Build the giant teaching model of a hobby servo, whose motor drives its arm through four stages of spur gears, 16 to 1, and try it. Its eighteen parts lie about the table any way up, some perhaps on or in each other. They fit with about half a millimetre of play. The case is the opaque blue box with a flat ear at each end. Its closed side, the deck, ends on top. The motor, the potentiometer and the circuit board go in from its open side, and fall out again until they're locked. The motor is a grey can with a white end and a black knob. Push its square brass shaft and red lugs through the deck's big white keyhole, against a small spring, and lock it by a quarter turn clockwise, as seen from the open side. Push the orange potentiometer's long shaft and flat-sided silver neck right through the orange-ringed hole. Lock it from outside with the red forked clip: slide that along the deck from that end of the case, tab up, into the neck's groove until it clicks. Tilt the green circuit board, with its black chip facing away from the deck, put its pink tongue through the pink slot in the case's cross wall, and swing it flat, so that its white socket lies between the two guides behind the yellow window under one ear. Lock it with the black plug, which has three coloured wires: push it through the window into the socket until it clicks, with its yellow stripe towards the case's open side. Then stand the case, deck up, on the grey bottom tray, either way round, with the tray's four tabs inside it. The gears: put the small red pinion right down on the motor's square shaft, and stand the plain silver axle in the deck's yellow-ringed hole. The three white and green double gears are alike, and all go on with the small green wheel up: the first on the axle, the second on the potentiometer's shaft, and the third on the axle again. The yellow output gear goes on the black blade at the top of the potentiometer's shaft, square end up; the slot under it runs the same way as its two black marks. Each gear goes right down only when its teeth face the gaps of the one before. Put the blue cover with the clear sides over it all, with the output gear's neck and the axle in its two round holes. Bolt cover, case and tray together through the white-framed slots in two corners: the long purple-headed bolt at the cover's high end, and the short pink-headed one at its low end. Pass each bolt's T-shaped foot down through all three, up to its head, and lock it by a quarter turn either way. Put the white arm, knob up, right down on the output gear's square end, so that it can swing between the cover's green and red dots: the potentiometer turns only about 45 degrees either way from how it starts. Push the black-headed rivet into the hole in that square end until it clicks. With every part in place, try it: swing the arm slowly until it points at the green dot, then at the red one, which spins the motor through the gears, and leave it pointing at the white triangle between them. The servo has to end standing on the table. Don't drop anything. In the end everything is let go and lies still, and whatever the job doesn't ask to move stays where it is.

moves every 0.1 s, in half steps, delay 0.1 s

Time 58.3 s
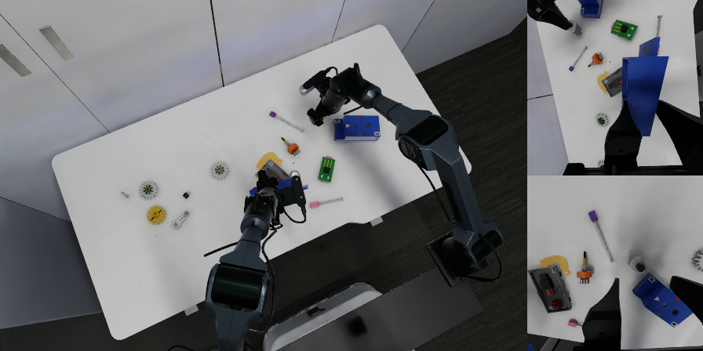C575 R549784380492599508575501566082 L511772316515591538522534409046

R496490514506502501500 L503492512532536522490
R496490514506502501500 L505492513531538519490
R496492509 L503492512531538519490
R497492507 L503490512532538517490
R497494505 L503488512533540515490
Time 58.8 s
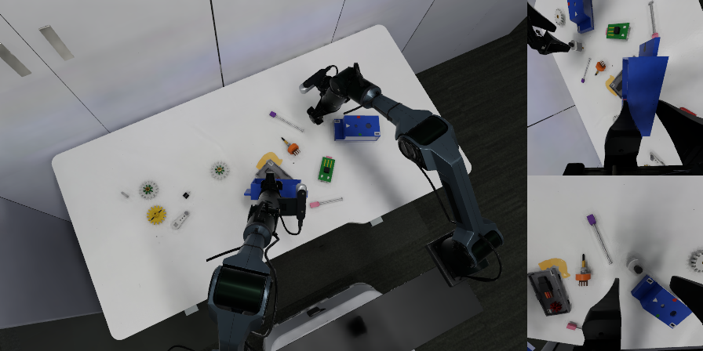C575 R549783381492599510576500566082 L511772316514587548498548413046

R498496504 L507488512532540513490
R497496501 L509488513531540510490
R497496501 L510488511532538508490
L510490511532540506490
L513492510532542506490
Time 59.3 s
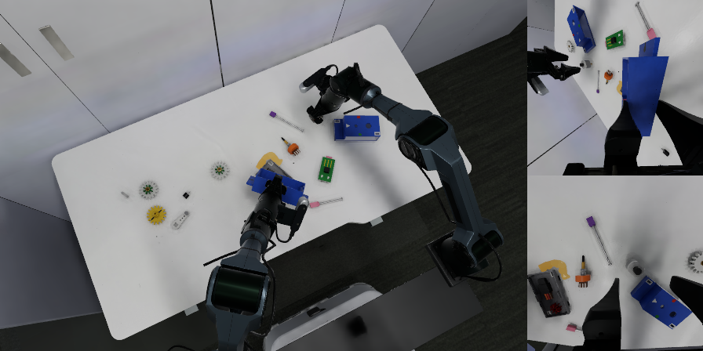C575 R549783382492599511576499565082 L513771318522578559468563429046

L516494508530542503490
L519496507528542502490
L522496506529542498490
L524496505529544496490
L520496500520530496490
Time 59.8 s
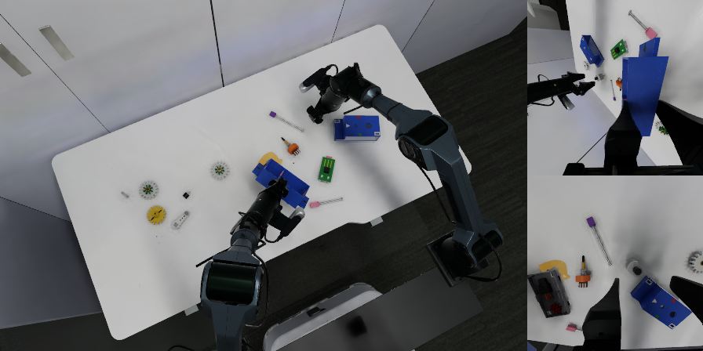C575 R549783382492599511576499565082 L515770321538567564450573453046

L515496496513518495490
L510496498507508494490
L508496497504504495490
L506498496503504495490
L505498498503502495490
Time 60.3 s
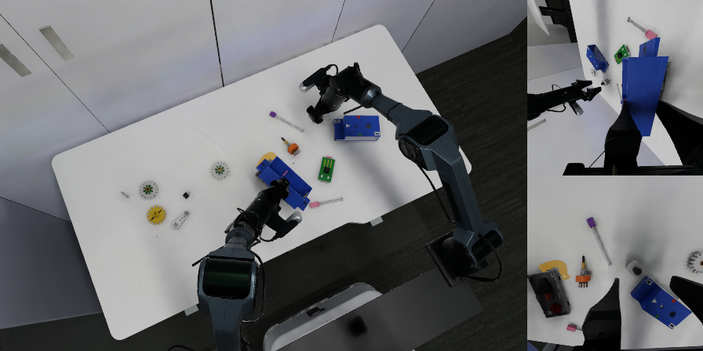C575 R549783382492599511576499565082 L516770321542565564447575459046

L505500498
L504502497
hold
hold
hold
